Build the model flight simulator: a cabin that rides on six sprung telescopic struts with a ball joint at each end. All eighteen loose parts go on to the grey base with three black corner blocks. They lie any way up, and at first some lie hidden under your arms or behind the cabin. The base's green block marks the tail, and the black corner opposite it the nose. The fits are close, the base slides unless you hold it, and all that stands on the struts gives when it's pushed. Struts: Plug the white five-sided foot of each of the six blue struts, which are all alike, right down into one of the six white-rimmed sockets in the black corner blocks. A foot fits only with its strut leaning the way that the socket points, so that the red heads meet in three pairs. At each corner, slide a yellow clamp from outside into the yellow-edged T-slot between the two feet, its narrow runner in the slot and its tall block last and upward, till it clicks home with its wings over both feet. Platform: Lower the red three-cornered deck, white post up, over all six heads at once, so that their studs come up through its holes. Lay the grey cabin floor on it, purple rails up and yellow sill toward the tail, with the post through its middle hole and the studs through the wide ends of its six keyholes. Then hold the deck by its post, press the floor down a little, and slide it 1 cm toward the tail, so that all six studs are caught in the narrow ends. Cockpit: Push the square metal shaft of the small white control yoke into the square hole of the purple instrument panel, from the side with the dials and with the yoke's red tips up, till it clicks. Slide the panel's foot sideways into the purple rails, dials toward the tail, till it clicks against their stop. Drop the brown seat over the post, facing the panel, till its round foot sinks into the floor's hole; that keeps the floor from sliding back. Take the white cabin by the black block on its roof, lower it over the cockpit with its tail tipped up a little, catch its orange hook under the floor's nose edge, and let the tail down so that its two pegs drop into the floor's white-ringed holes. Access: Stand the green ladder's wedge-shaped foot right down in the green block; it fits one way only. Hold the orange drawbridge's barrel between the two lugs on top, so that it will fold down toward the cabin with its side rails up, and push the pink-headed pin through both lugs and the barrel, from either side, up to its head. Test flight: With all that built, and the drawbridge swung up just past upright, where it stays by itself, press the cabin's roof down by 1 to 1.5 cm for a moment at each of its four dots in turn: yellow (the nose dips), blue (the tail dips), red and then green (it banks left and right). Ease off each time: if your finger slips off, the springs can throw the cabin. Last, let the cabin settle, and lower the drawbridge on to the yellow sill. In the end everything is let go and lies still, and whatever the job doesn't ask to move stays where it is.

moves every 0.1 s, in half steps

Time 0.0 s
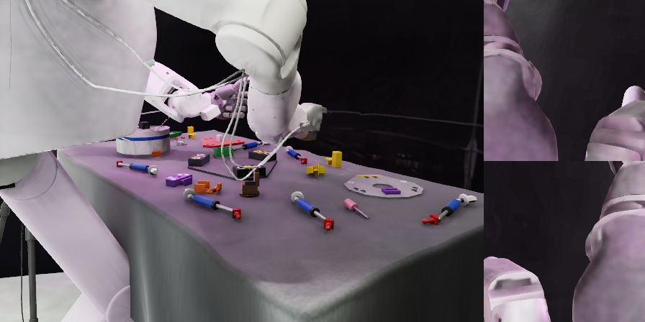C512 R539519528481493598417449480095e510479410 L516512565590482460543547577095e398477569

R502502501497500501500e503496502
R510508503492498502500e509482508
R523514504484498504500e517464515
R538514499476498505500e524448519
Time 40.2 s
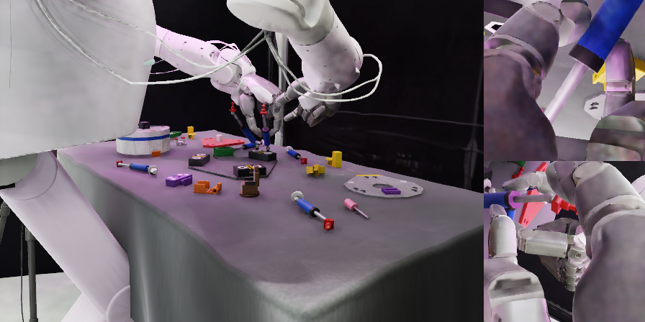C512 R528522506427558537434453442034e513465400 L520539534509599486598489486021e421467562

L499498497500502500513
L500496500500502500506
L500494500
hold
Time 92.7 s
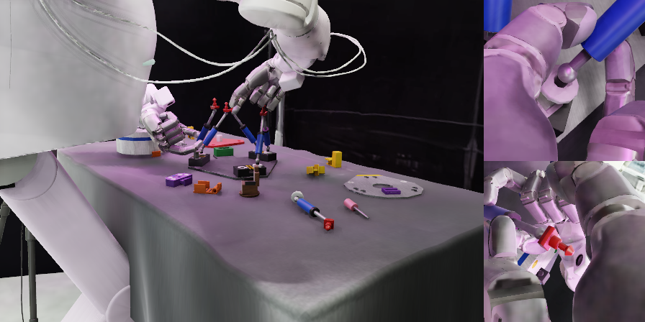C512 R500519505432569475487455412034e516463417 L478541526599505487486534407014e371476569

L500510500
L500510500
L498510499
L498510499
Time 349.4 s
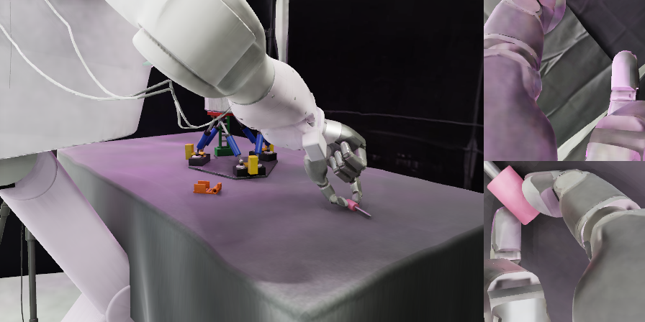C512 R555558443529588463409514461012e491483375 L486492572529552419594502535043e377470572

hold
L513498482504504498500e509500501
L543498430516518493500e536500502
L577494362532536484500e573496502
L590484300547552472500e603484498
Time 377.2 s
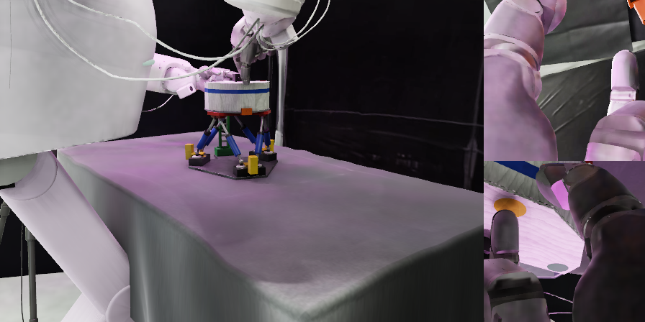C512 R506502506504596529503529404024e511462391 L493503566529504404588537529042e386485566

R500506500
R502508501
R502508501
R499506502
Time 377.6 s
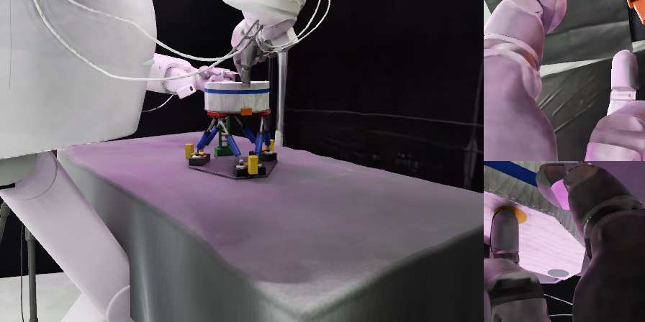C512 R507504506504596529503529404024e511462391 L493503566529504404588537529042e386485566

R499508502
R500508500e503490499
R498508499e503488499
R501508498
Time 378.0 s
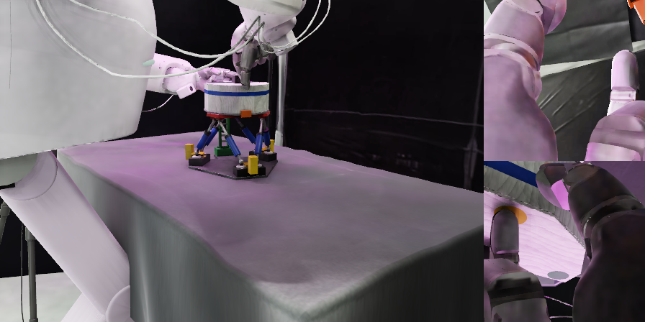C512 R507505507504595529503529404024e511461391 L493503566529504404588537529042e386485566

R500506500
R500508500
R500510500
R498510499
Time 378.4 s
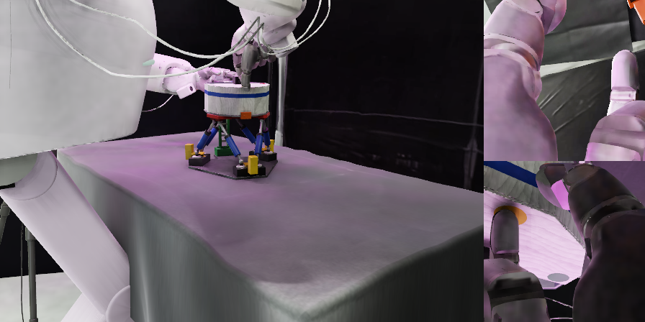C512 R507506507504595530503529404024e511462391 L493503566529504404588537529042e386485566

R498510499
R498508499
R499506497
R499504497
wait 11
R498498499
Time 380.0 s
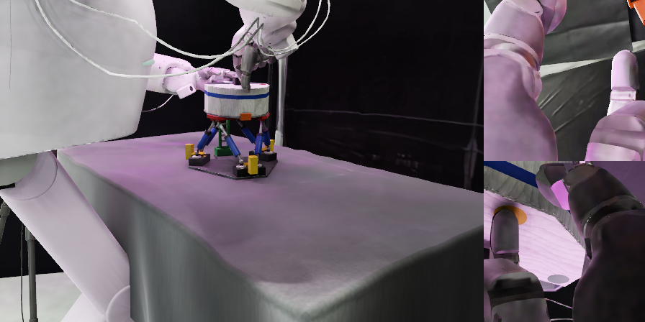C512 R507507507504595530503530405024e511462391 L493503566529504404588537529042e386485566

R498492499
R498488499
R501488498
R501488498
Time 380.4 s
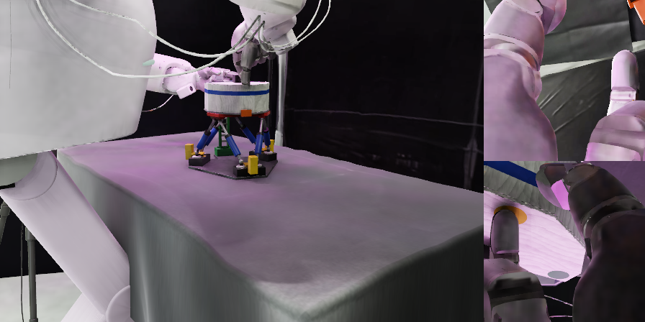C512 R507504507504596529503529404024e511461391 L493503566529504404588537529042e386485566

R498488499
R498480499
R500474500
R500476500
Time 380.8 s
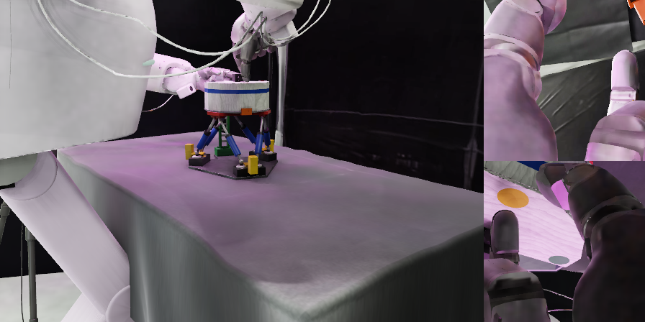C512 R507500506504596529503529404024e511460391 L493503566529504404588537529042e386485566

R500488500
hold
hold
hold
R498494511501506503500e504500509
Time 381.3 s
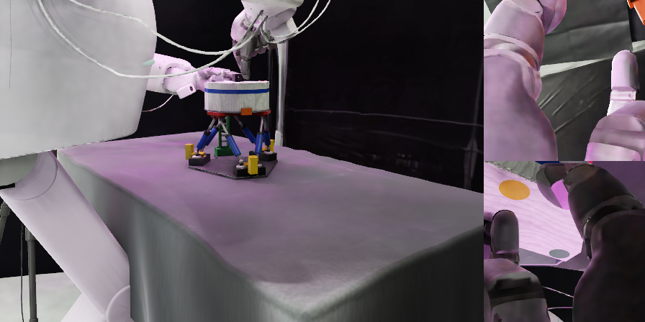C512 R507499506504596529503529404024e512460391 L493503566529504404588537529042e386485566

R492480537498516511500e511502532
R483468560494526518500e521502559
R475464566490528517500e522498576
R468468558485524514500e519494578
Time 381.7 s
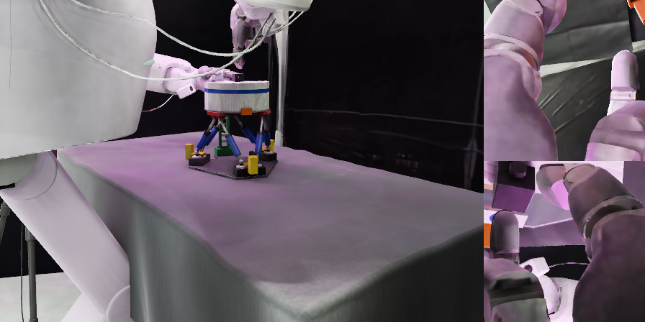C512 R502492519497597522480521404024e515459403 L493503566529504404588537529042e386485566

R467476543482518510500e512492570
R478486526488510505500e506494545
R492494509e503498515
hold
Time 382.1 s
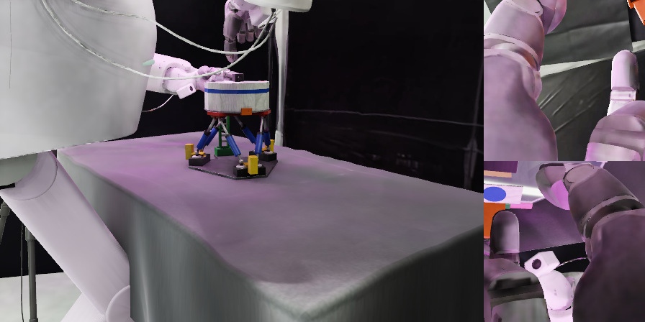C512 R499490523495599516473514405024e517458413 L493503566529504404588537529042e386485566

hold
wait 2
R499504509497504505500e502502513
R502516529486514512500e501504545
R498528547474522520500e500504579
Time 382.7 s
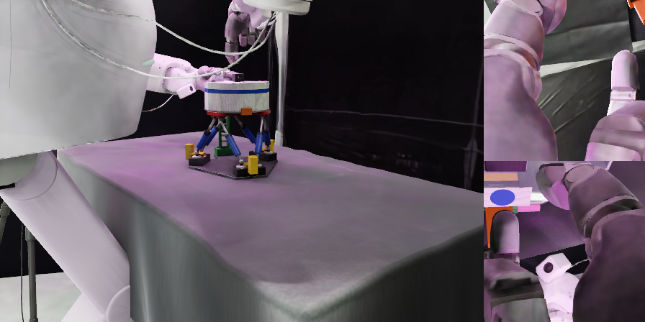C512 R499491526491599511467508406024e517459417 L493503566529504404588537529042e386485566

R486534552467524520500e493502594
R479530543469518514500e489500586
R482518527481510509500e490500557
R492506509494504503500e495500520
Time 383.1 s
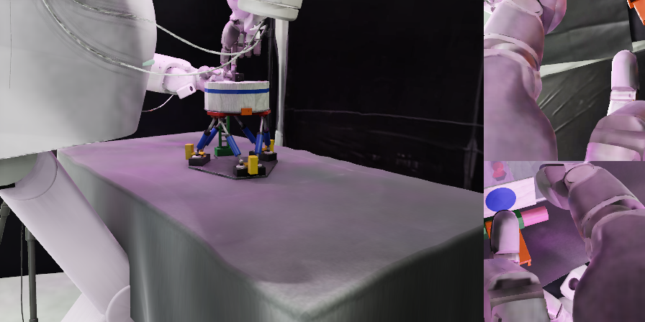C512 R496497535479598492454483413024e515459434 L493503566529504404588537529042e386485566

R499502502
hold
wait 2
R498506499
R498512499
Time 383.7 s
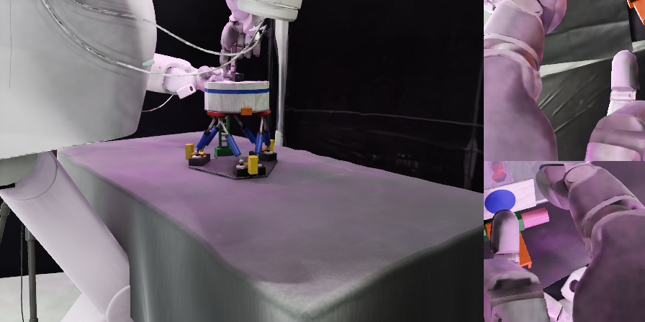C512 R496498535480598492454483413024e515459434 L493503566529504404588537529042e386485566

R500512500e503480499
R500510500e505472499
R502506501
R500508500
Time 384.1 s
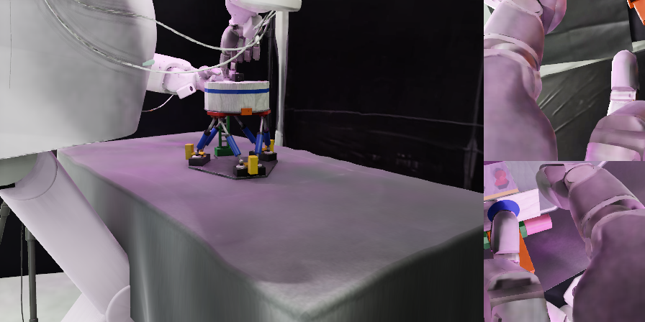C512 R496500535480598492454483413024e516456433 L493503566529504404588537529042e386485566

R500508500
R500508500e502480501
R500506500e502476501
R503504499
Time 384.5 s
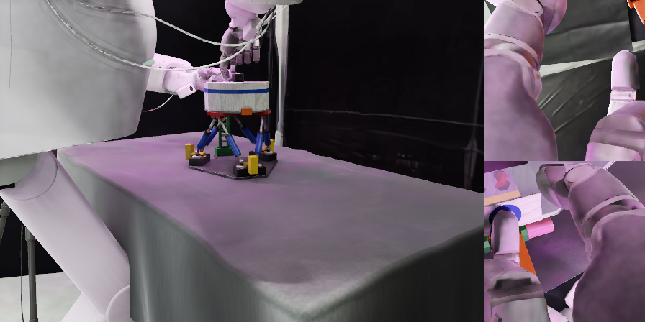C512 R496502535480598492454484413024e516454433 L493503566529504404588537529042e386485566

R501508498
R501508498
R500508500
R500506500e501488503
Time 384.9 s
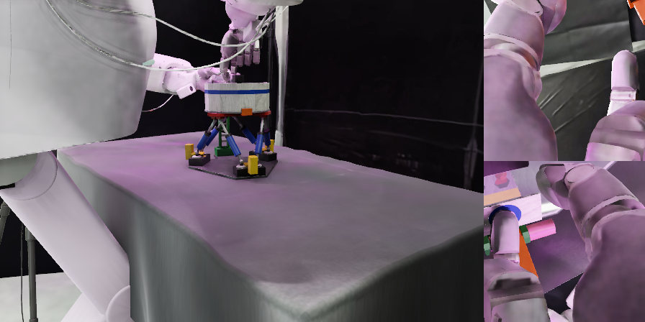C512 R496503535480598493454484413024e516454433 L493503566529504404588537529042e386485566

R501508498e501486503
R501508498
R501510498
R501510498
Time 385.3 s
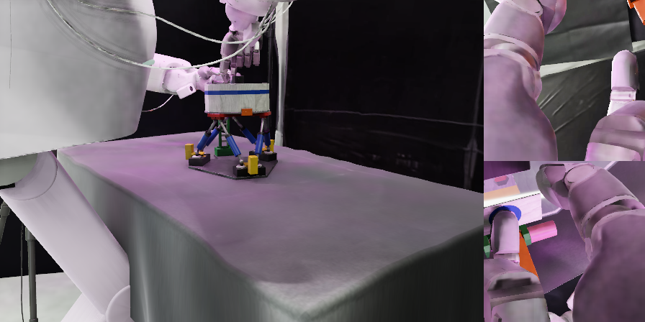C512 R496504535480598493454484412024e516452433 L493503566529504404588537529042e386485566

R499508497
R500506496
R502506497
R501506498
R501506498
R501504498
R500504496
R500504496
R501504498
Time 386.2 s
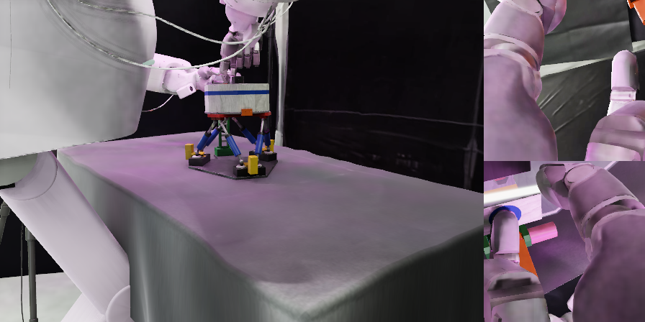C512 R496504535480598493454484412024e516452433 L493503566529504404588537529042e386485566

R501506498
R500504496
R500504496
R501506498
R501504498
R499504497
R500504496
R502498497
R501494498
R501490498
R501488498
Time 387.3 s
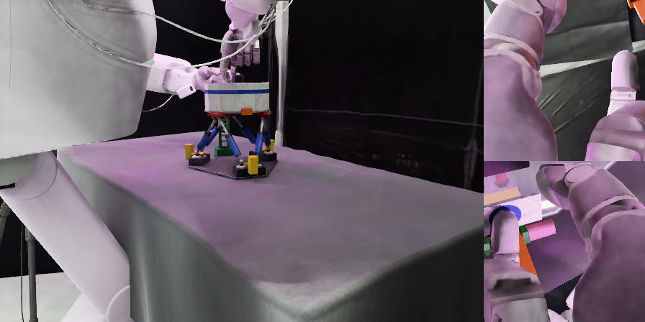C512 R496502535480598492454484413024e516452433 L493503566529504404588537529042e386485566

R501488498
R501488498
R501480498e500476500
R500474500e500470500
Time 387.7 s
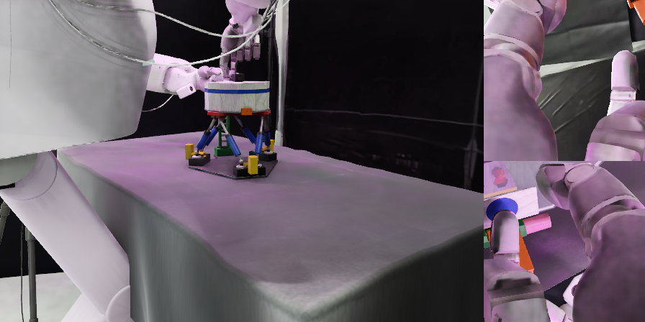C512 R496499535480598492454483413024e516449433 L493503566529504404588537529042e386485566

R500476500
R500488500
hold
hold
